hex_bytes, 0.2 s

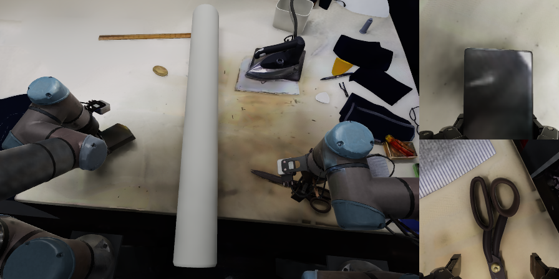R 248 713 184, 0 100 0, -54 0 -84, 87. L -408 734 335, 0 100 0, -53 0 85, 77. Camera 773, -4 90 42, 100 5 0

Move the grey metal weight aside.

8008008008008008000017D07728027F57F8915935
